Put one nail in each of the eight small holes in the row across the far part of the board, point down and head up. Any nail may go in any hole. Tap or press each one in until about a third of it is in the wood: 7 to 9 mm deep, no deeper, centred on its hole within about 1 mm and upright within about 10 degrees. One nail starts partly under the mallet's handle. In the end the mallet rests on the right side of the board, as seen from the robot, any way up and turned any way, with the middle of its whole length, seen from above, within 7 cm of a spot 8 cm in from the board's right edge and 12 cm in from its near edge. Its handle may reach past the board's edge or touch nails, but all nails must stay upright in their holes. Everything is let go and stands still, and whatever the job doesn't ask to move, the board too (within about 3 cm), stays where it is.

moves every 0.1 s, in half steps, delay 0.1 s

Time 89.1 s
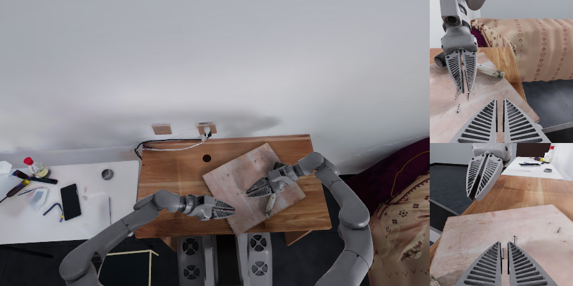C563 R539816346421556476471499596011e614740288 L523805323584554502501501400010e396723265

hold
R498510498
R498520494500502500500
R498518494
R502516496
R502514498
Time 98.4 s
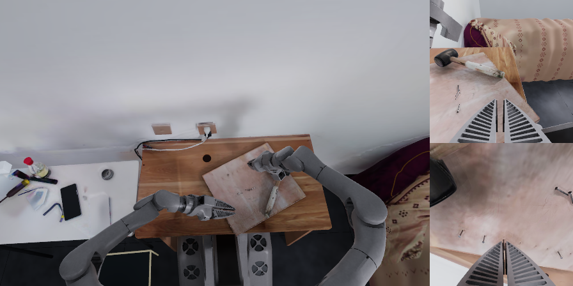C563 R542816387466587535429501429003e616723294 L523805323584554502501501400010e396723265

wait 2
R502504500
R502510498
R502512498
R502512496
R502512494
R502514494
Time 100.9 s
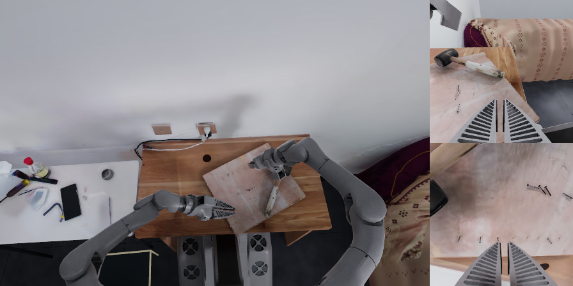C563 R543810383466591525418485445011e613720298 L523805323584554502501501400010e396723265

R507484476461540510500
R505486476461542510500
R505488476461542510500
R509496474462540508500
R509496474462540508500
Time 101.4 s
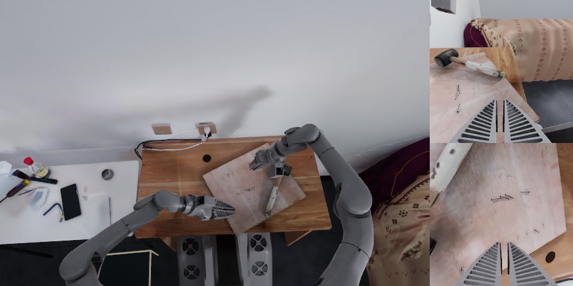C563 R544807376463593506408463489011e604720303 L523805323584554502501501400010e396723265

R507498476461542510500
R507500476463542510500
R507506474463542510500e484534497
R511512475462542508500
R512520471460544508500e501540486
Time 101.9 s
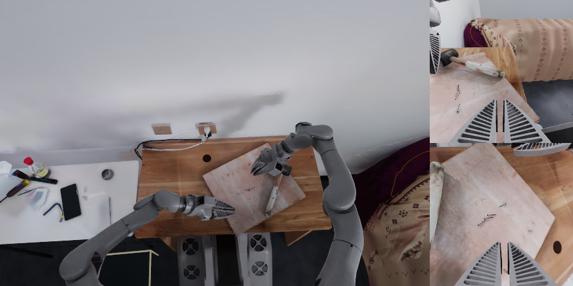C563 R545805369452587490417458537011e599724304 L523805323584554502501501400010e396723265

R510520470459544510500
R510518468457544512500e531520480
R510520470457544510500e537508478
R507514482462544508500
R505514476461544510500
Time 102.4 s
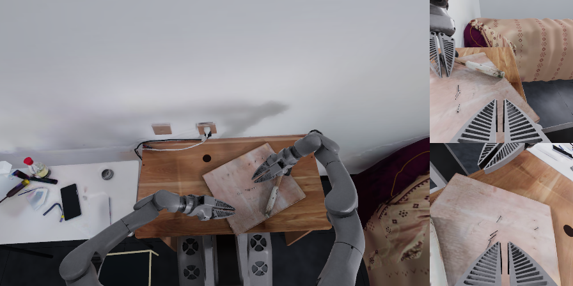C563 R546809362438576481443473578011e604731299 L523805323584554502501501400010e396723265

R509522474463540510500
R507522478468536508500
R503522482472528507500
R503520486476524505500
R500520492484516503500
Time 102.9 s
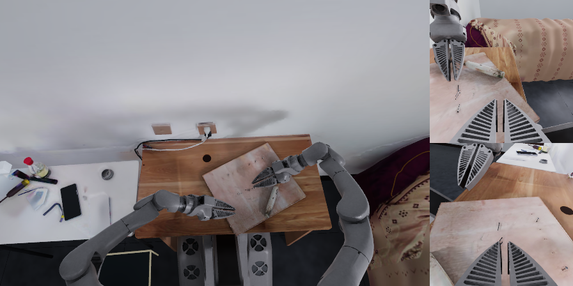C563 R547813357427565482471494596011e613733293 L523805323584554502501501400010e396723265

R498518494490512501500
R498512496496506502500e504498496
R500504498
R500496506
R498496504
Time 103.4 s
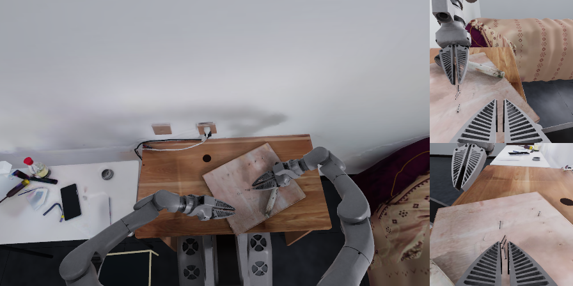C563 R547816356424563483478500598011e614733292 L523805323584554502501501400010e396723265

hold
hold
hold
hold
R502510500
R502520498500498500500
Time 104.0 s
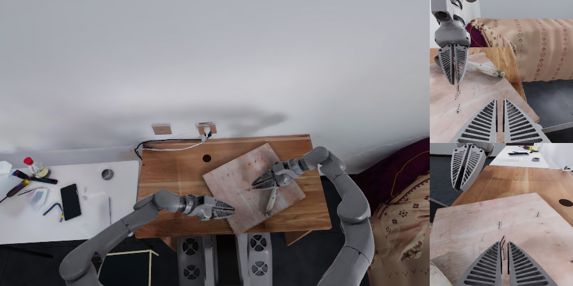C563 R547816356424563483478499598011e614734292 L523805323584554502501501400010e396723265

R500520496
R496514498
R496508500
R496504500
hold
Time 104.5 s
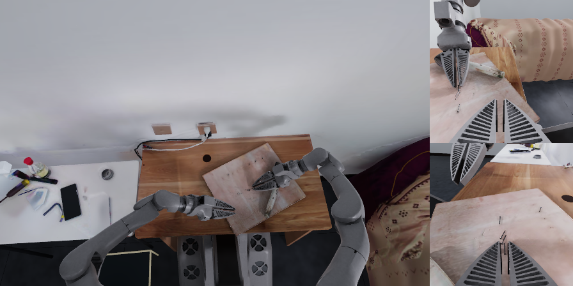C563 R547820356425563483477500597011e611737292 L523805323584554502501501400010e396723265

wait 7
R498498500
R498494500
R496492500
R498492504500502498500
R500502502
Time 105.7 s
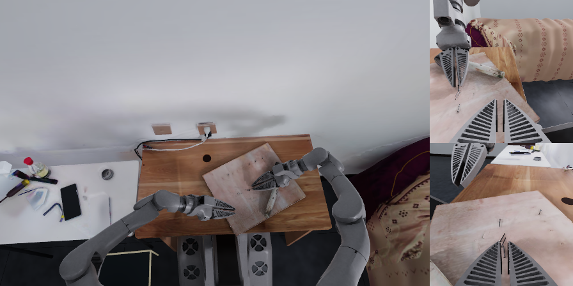C563 R546818356424563483477499597011e612736292 L523805323584554502501501400010e396723265

R500506500
R500510498
R502510498
R502508498
R500504498
